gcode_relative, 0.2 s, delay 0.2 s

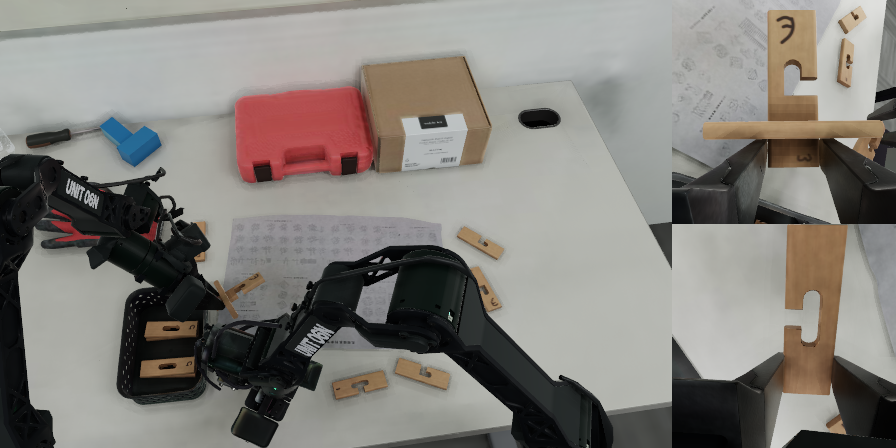R 160 38 78, 21 12 -97, 86 -49 12, 28. L 296 131 123, -20 -66 -72, -79 -33 52, 28. Camera -136 -28 949, 56 -5 -83, -9 -100 0

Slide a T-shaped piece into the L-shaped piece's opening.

T1 G91 G1 X8.0 Y6.8 Z14.8 A4.1 B-4.9 C-4.5 S0.0
T2 G91 G1 X0.0 Y0.0 Z0.0 A0.0 B0.0 C0.0 S0.0
